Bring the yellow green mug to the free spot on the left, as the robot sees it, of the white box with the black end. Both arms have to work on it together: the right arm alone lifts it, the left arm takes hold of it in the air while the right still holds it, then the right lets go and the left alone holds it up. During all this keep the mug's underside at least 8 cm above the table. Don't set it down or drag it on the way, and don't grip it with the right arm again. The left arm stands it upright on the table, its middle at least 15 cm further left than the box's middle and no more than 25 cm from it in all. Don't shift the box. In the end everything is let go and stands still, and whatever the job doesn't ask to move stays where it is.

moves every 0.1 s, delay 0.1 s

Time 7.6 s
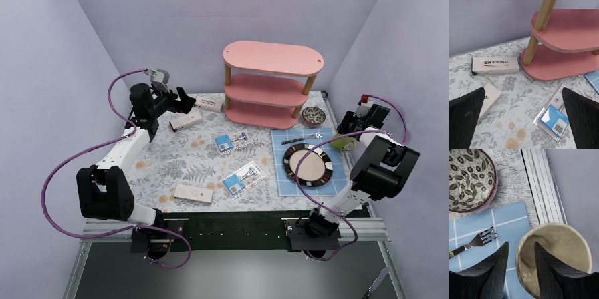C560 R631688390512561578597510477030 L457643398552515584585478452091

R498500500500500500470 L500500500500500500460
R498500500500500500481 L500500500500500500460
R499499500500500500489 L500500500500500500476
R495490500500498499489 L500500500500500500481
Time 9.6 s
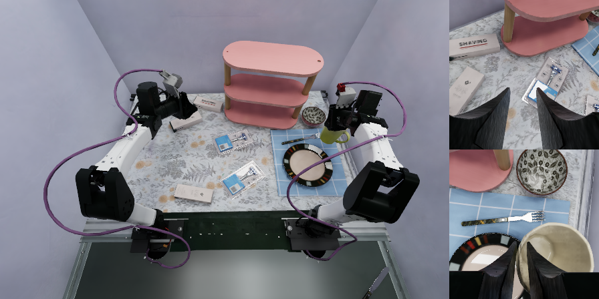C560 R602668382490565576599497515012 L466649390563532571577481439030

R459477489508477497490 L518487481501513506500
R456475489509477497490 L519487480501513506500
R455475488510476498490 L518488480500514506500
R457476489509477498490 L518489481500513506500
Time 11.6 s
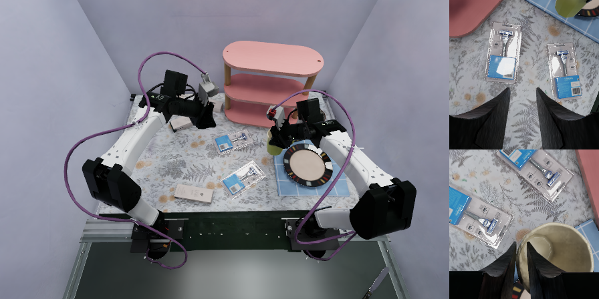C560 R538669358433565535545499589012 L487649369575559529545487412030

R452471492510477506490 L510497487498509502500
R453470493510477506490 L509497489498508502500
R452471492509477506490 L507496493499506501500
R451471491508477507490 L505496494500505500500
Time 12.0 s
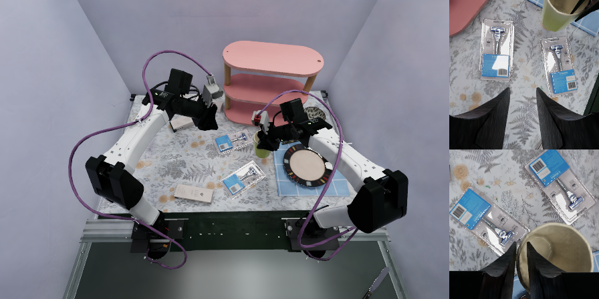C560 R527669354428565523530499595012 L489649367575562524541486410030

R453472490508478507490 L504496494500504500500
R455472490507479507490 L504495496500504499500
R461472491507481507490 L504495496500503499500
R466472493507483508490 L505494497501503499500
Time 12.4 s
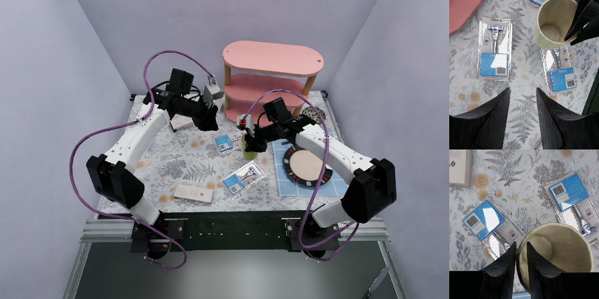C560 R513669349425565508510499599012 L489649366574563523540486409030

R471472495507485508490 L505494497501503499500
R475473495506487508490 L504496497
R478472497506488508490 L502498498
R480472497506489508490
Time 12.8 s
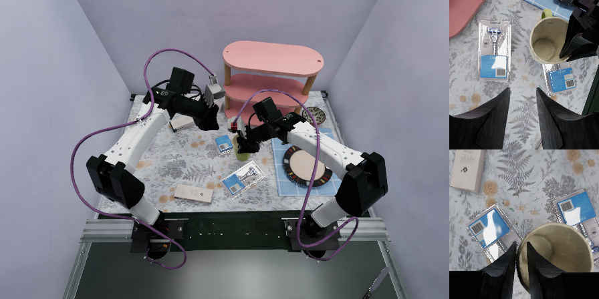C560 R507669347424565501501499600012 L490648365575562522538487408030

R481472497506490508490
R481472497506490508490
R481472497506490508490
R482472498506490508490
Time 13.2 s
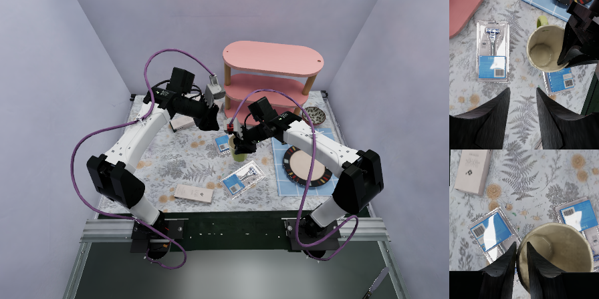C560 R504669346424565497496499600012 L491648365575562521537486408030

R485472499506491509490
R488473500505493509490
R490473500505494509490
R490473500505494508490
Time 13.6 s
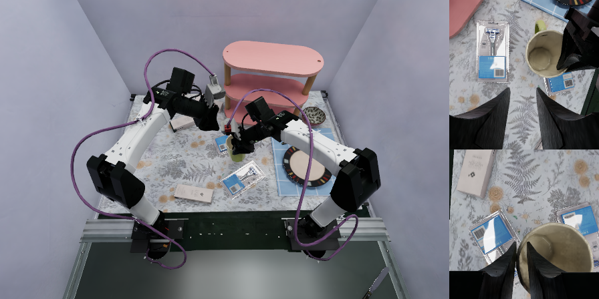C560 R502668346424565495493499600012 L491648365575562521537486408030

R490473501505494508490
R490473501505494508490
R491475501505495508490
R494483500504496506490
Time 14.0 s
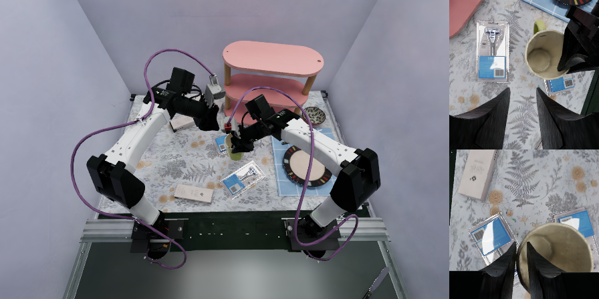C560 R501665346422563495491496599012 L491648365575562521537486408030

R498491499502498503490
R499494500
R500495501
R500495501
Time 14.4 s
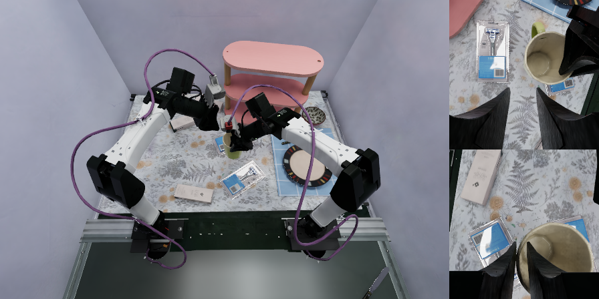C560 R500663346421560493488495599012 L491648365575562521537486408030

R500496501
R500496501
R500496501
R500496501
R500497501
hold
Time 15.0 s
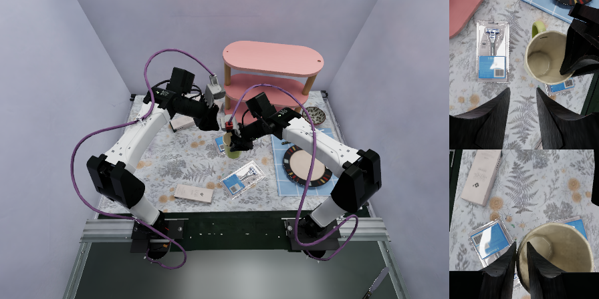C560 R500662346420560493488494599012 L491648365575562521537486408030

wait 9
L508504501
L517508501
L527515503501500500500
L532521503501499501500
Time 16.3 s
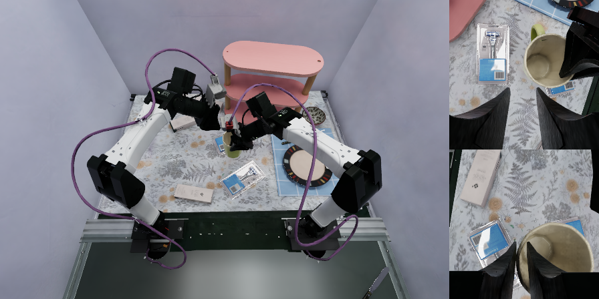C560 R500662346420560494488493599012 L492647365576561521536487408030

L528526505500498502500
L520528507500497503500
L514525509502496503500
L510523509502496503500
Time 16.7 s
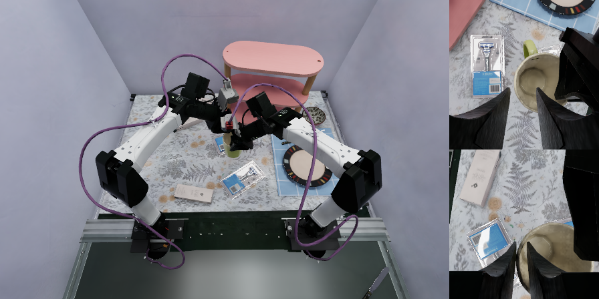C560 R500662346420560494488493599012 L502652365577561520534488407030

L508521507502496503500
L507519506501497503500
L505519505501497503500
L505519504500497503500
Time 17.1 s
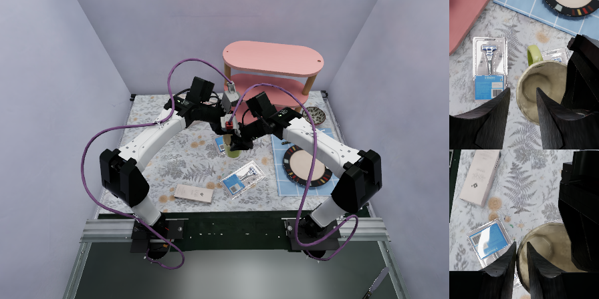C560 R500662346420560494488493599012 L504655366576561523535491407030

L505520504500498503500
L505519503500498502500
L503517503500498502500
L501515501499498502500
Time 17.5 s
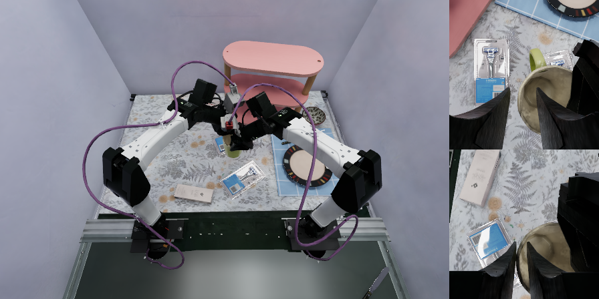C560 R500662346420560494488493599012 L506657367576561524535493407030

L500511501499498502500
L500510501499498502500
L500511500499498502500
L500511500499498502500
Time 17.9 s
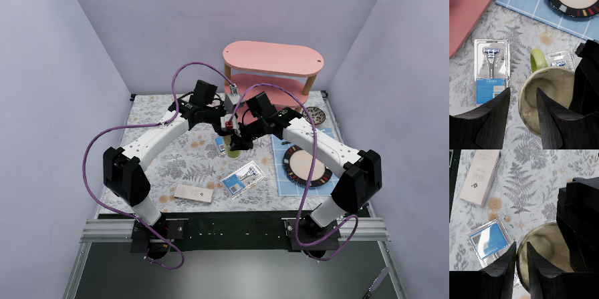C560 R500662346420560494488493599012 L506658367576561524535493407030

L500510500498498502500
L499507500
L499503501
hold
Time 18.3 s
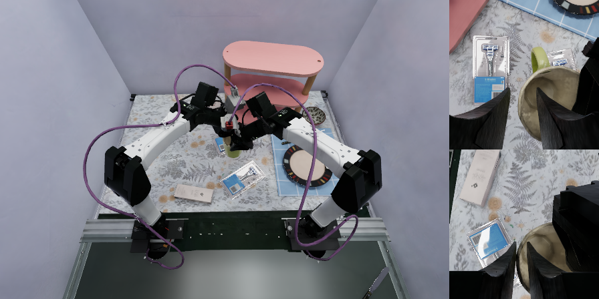C560 R500662346420560494488493599012 L506661367574562525537493407030

hold
hold
L500500499500500500470
L500500499500500500470
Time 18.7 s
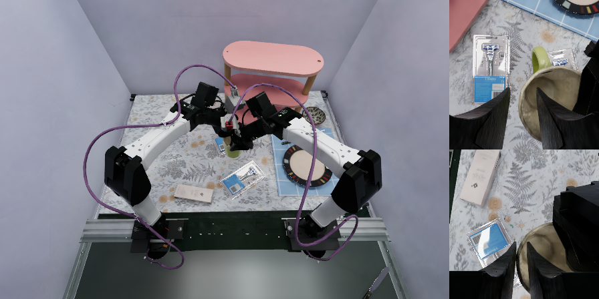C560 R500662346420560494488493599012 L506661368574562525537493408024

L500500499500500500482
L500500500500500500493
L500499500500500500492
L500499500500500500492
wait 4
R500500500500500501518
R500500500500500500518
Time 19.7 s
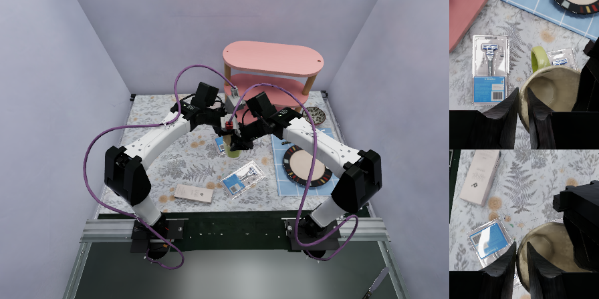C560 R500662346420560494488493599012 L506661367574562525537493407009

R500500500500500500517
R503504496497500499500 L502496499
R505509493495500497500 L503493499502501498493
R505509493495500497500 L503492499502501497493
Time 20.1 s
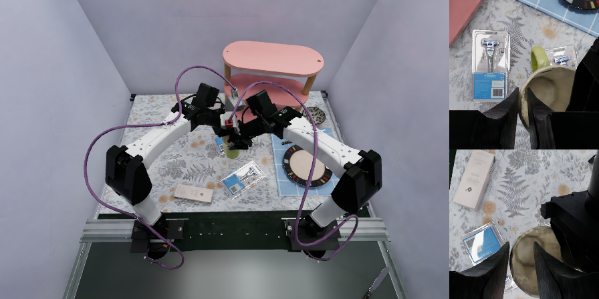C560 R499659348418558497488489599028 L505663368572565525538492408008

R505510493496500497500 L503492499502501497493
R512501494496500497500 L503492500502501497493
R518492496496500497500 L503491500502501497493
R528482498497501498500 L503491500502501497493
R535471503 L503491500502501498493
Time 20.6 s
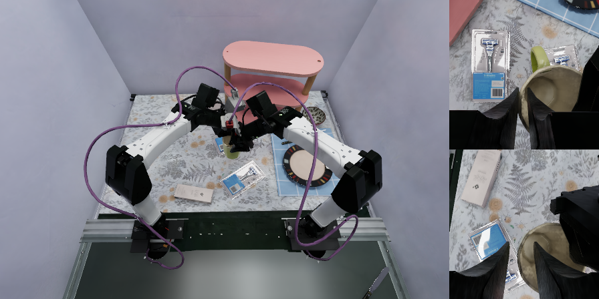C560 R501660346420560494488494599028 L505663368572565525538492408008

R537468504501502500500 L502492499
R541476501501504500500 L495493501501500498493
R544486498500505500500 L488493505501498498493
R549494497499507499500 L481495508501496499493
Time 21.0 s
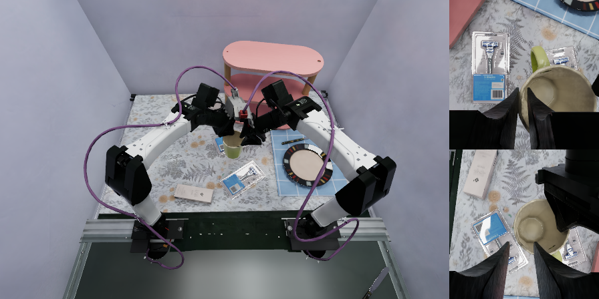C560 R511651348419559498492492599028 L506662367573563525538492408008

R550500497498508499500 L468499513501493500493
R549505496497507498500 L457503518500490501493
R544507496496506498500 L453505520500489501493
R537508496497505498500 L452505521500489501493
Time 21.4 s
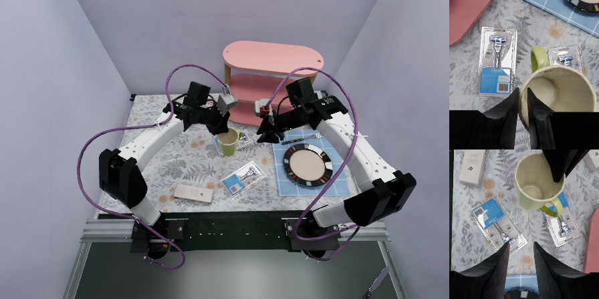C560 R526647348419558508503491600028 L498661370572562530544492410008

R530508495497504499500 L453505519500491501493
R525508494497503499500 L453505518500491501493
R517507495497501499500 L465504513501494501493
R511508496497500499500 L465505512500494502493
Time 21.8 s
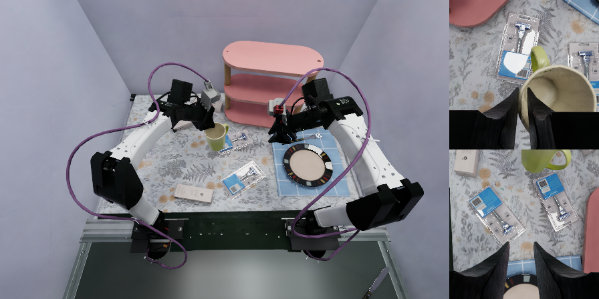C560 R535646348420559513509490599028 L484661377568562539555491417008

R505509496496499500500 L464505512500494502493
R503508497497499500500 L457505515500493502493
R503508498497499500500 L462506512500494502493
R503508499497500500500 L461506512499494502493
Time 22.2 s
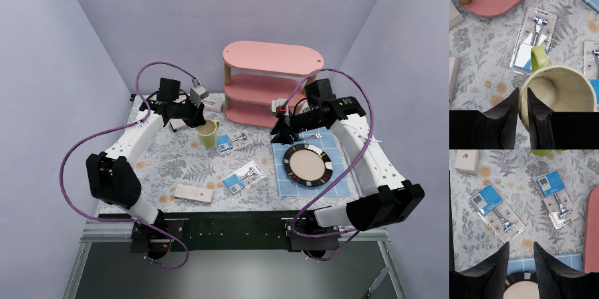C560 R536646348420559512508491599028 L474661381565561545561492421008

R503507499497500500500 L462507510499494502493
R502506499 L457507512498493502493
R501504500 L464508510498494502493
R500503501 L462508511498494502493
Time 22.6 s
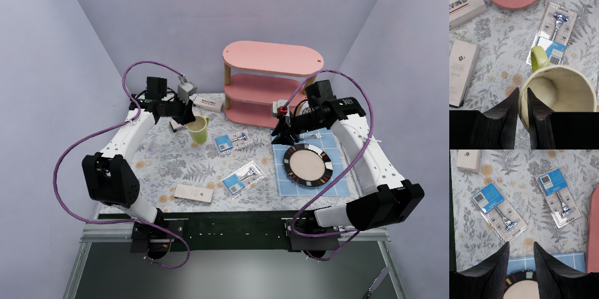C560 R537648347420559511508492599028 L463661385561561551568493427008

R499502501 L463508512498494502493
R500502501 L457509515497493501493
L463509514497494501493
L462509516497493502493
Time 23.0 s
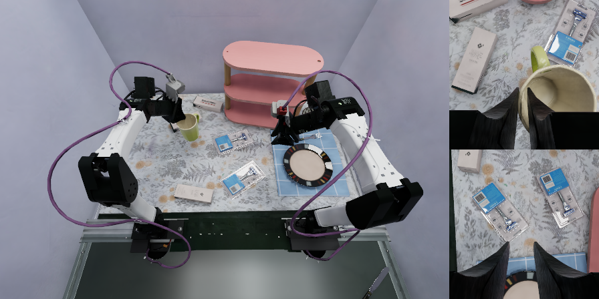C560 R537648347420559510508493599028 L452661388557561556574493433008

L462507517498494502493
L457505520498493501493
L463505517498494501493
L461506517498493501493
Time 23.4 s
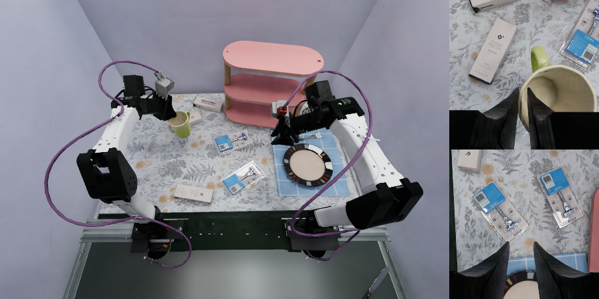C560 R537648347420559510508494599028 L441662393552561560579493439008

L462508515497493501493
L456507518498492501493
L463507515498494501493
L460508515498493501493
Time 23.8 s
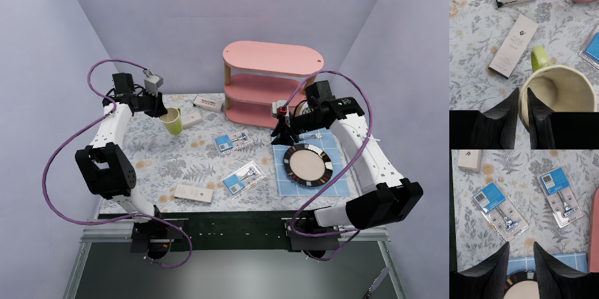C560 R537648347420559510508494599028 L431662397547561564584493446008

L460509516497493501493
L455508519498492501493
L462509515497493501493
L460513513497492501493
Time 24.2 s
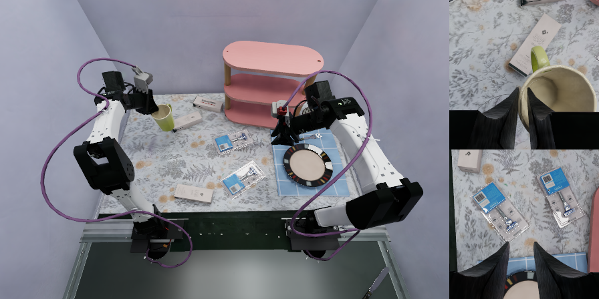C560 R537648347420559510508494599028 L420662402541561568588493453008

L460515514497492501493
L454518517497490502493
L460516515497491502493
L458520515497490502493
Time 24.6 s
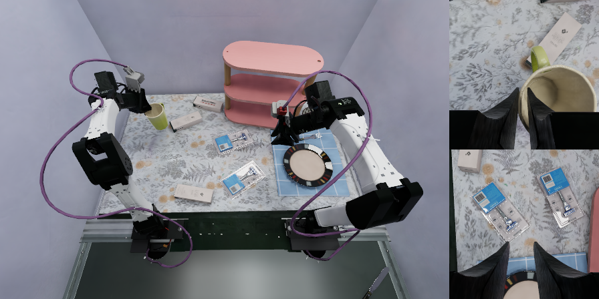C560 R537648347420559510508494599028 L411665406537561570591492459008

L458523516497489502493
L457524518497488503493
L452531518497486503493
L452533516497485504493
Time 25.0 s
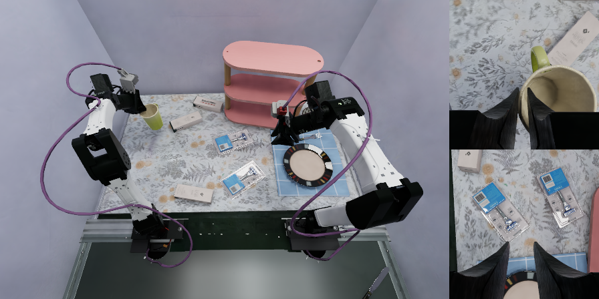C560 R537648347420559510508493599028 L403671409532562571594491466008

L459528514498487503493
L466528512498489503493
L472529509498491503493
L475530507498492503493
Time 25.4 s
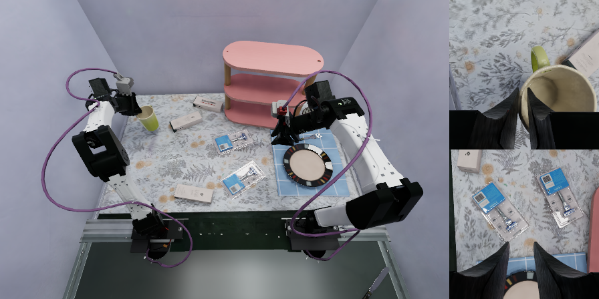C560 R537648347420559511508493599028 L395677412525563573596492474008

L478528504497493502493
L481531500496494501493
L483532498495495501493
L485533497495495501493
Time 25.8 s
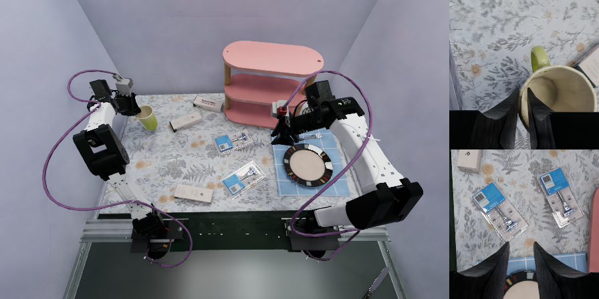C560 R537648347420559511508493599028 L392680415522562575597494476008

L486533497495496501493
L486530497495495501493
L486529497495496501493
L486529497495496501493
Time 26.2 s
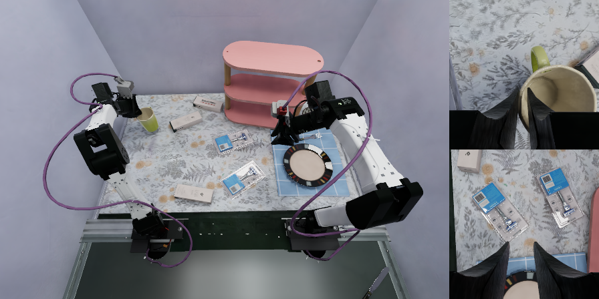C560 R537648347420559511508493599028 L392683415522562575597494477008

L486529496495496501493
L487528496495496501493
L487526495495496501493
L487523496495496501493
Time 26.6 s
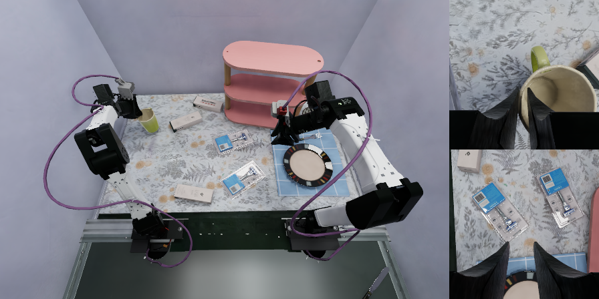C560 R537648347420559511508493599028 L392685415522562575597494477008

L487522496495496501493
L487522496495496501493
L487522495495496501493
L488520495495496501493
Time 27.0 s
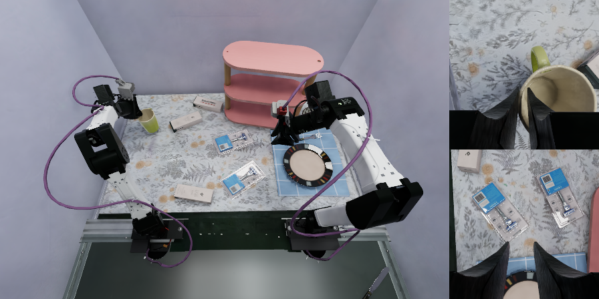C560 R537648347420559511508493599028 L391686415522563575597494477008

L491514495496497501493
L495506497
L499505498
L500505498
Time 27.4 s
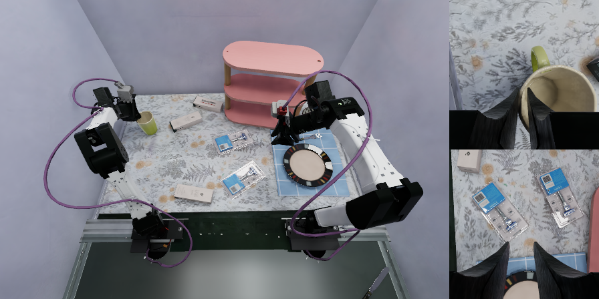C560 R537648347420559511508493599028 L389689414519564574598494480008

L500505498
L500504498
L500504498
L500504498
L500504498
L500504498
L500504498
L501504498
L500504498
L501504498499500500522
L500504498499500500522
L501503498499500500520
L503501499
L504498499
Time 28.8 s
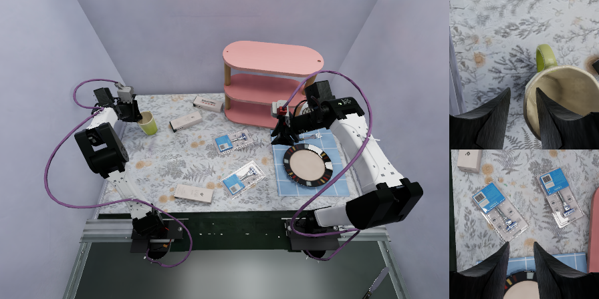C560 R537648347420559511508493599028 L388691414517566573598495482029

L504498500
L504498500
L503489497
L502481494
L501468488
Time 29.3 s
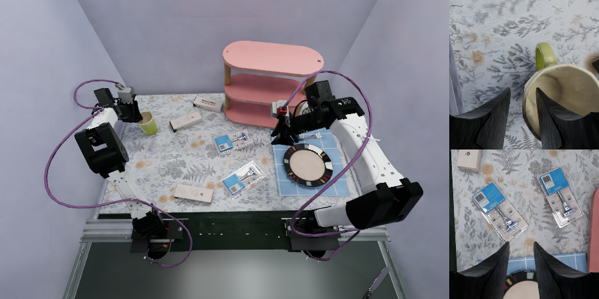C560 R537648347420559511508493599028 L388692413517567573598494482029

L498454483
L495440474
L491430470505500501500
L491432472506501501500
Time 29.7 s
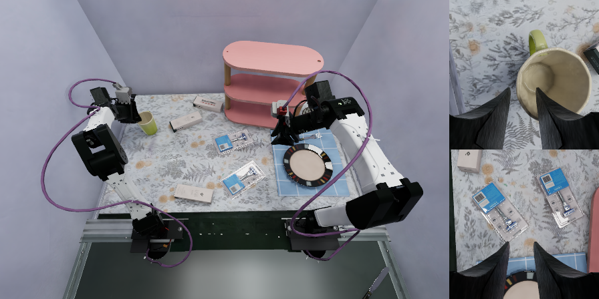C560 R537648347420559511508493599028 L388686408519569570598492482029

L494440476505501501500
L498457486504502501500
L501470494504502500500
L501476499504502501500
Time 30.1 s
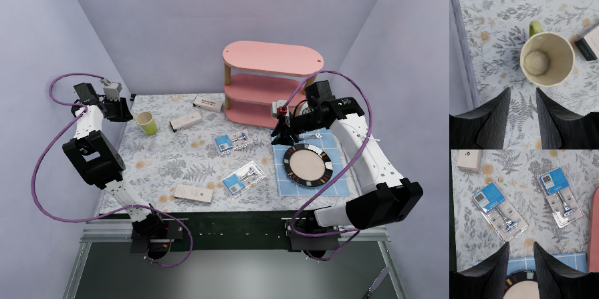C560 R537648347420559511508493599028 L386675401518568571598492482029

L500477501505501501500
L499476502505501501500
L498475503506501502500
L498476503506501502500
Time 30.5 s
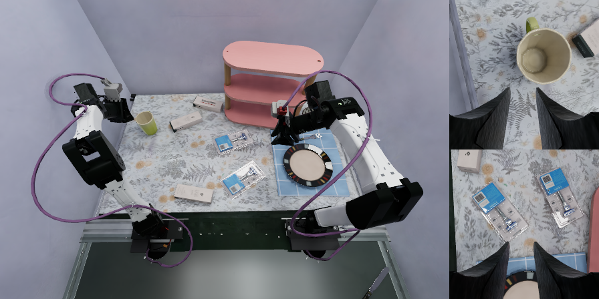C560 R537648347420559511508493599028 L386675400519568570598491482029

L498480503505500502500
L499487502503500501500
L499496501
L500504500
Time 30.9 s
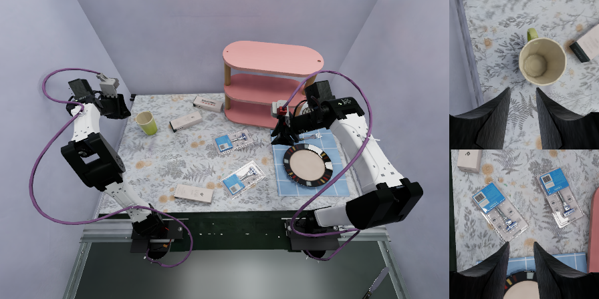C560 R537648347420559511508493599028 L386668401519565574598494481029

L500506499
L500506500
L500506499
L500506500
L500506500
L500506500
L500506500
L499506500
L500505500
L500505500
L500505500
L500504500
L500503500
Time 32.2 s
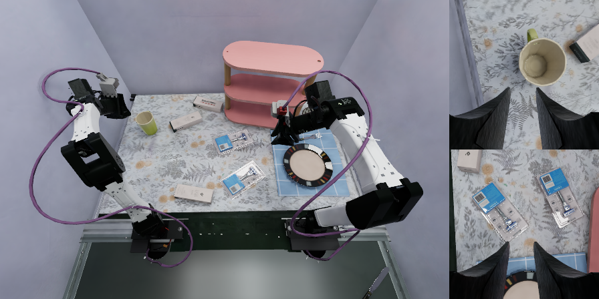C560 R537648347420559511508493599028 L386668401519565574598494480029

hold
hold
hold
hold
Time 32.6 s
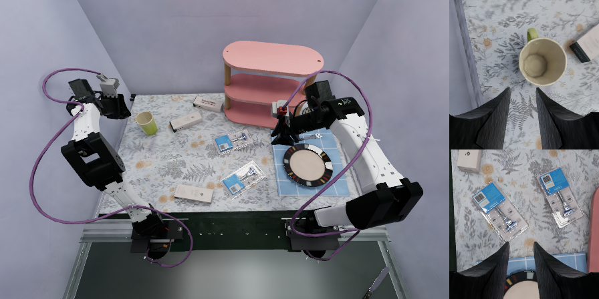C560 R537648347420559511508493599028 L386669401519565573598494480029

hold
